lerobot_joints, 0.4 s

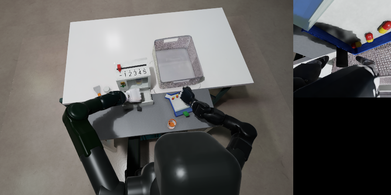R joints -47 -49 55 -16 -76 -7 41, 503 -219 56, 53 -30 -79, 51 86 1, 55, tips -15 72 175, -17 144 184, -23 96 122, -42 99 120, -60 102 115. L joints -86 41 -109 8 27 -10 3, 487 123 52, 21 15 -97, 24 -97 -10, 25, tips -4 98 169, -6 143 179, 4 105 117, 24 109 118, 42 111 116. Camera 63 58 1043, 40 -1 -91, -8 -100 -2
{"right_j1.pos": -47.2, "right_j2.pos": -49.1, "right_j3.pos": 55.2, "right_j4.pos": -15.7, "right_j5.pos": -75.6, "right_j6.pos": -6.7, "right_j7.pos": 40.6, "right_grip.pos": 57, "right_thumb_x.pos": -15.3, "right_thumb_y.pos": 71.7, "right_thumb_z.pos": 175.1, "right_index_x.pos": -16.5, "right_index_y.pos": 143.7, "right_index_z.pos": 183.8, "right_middle_x.pos": -23.2, "right_middle_y.pos": 95.9, "right_middle_z.pos": 122.0, "right_ring_x.pos": -42.4, "right_ring_y.pos": 99.3, "right_ring_z.pos": 119.6, "right_little_x.pos": -60.4, "right_little_y.pos": 101.8, "right_little_z.pos": 115.0, "left_j1.pos": -86.2, "left_j2.pos": 40.6, "left_j3.pos": -109.3, "left_j4.pos": 8.2, "left_j5.pos": 27.2, "left_j6.pos": -10.0, "left_j7.pos": 2.5, "left_grip.pos": 26, "left_thumb_x.pos": -4.3, "left_thumb_y.pos": 98.3, "left_thumb_z.pos": 168.5, "left_index_x.pos": -5.8, "left_index_y.pos": 143.3, "left_index_z.pos": 178.6, "left_middle_x.pos": 4.4, "left_middle_y.pos": 105.1, "left_middle_z.pos": 116.9, "left_ring_x.pos": 24.0, "left_ring_y.pos": 109.2, "left_ring_z.pos": 117.7, "left_little_x.pos": 41.9, "left_little_y.pos": 111.4, "left_little_z.pos": 116.2}

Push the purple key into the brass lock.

{"right_j1.pos": -48.9, "right_j2.pos": -49.9, "right_j3.pos": 58.5, "right_j4.pos": -15.4, "right_j5.pos": -75.2, "right_j6.pos": -4.6, "right_j7.pos": 40.0, "right_grip.pos": 0, "right_thumb_x.pos": -15.3, "right_thumb_y.pos": 82.6, "right_thumb_z.pos": 172.9, "right_index_x.pos": -16.8, "right_index_y.pos": 131.0, "right_index_z.pos": 181.9, "right_middle_x.pos": -23.2, "right_middle_y.pos": 95.9, "right_middle_z.pos": 122.0, "right_ring_x.pos": -42.4, "right_ring_y.pos": 99.3, "right_ring_z.pos": 119.6, "right_little_x.pos": -60.4, "right_little_y.pos": 101.8, "right_little_z.pos": 115.0, "left_j1.pos": -88.9, "left_j2.pos": 45.1, "left_j3.pos": -107.5, "left_j4.pos": 0.7, "left_j5.pos": 27.1, "left_j6.pos": -5.2, "left_j7.pos": 1.2, "left_grip.pos": 0, "left_thumb_x.pos": -4.3, "left_thumb_y.pos": 98.2, "left_thumb_z.pos": 168.5, "left_index_x.pos": -5.8, "left_index_y.pos": 143.0, "left_index_z.pos": 178.5, "left_middle_x.pos": 4.4, "left_middle_y.pos": 105.1, "left_middle_z.pos": 116.9, "left_ring_x.pos": 24.0, "left_ring_y.pos": 109.2, "left_ring_z.pos": 117.7, "left_little_x.pos": 41.9, "left_little_y.pos": 111.4, "left_little_z.pos": 116.2}
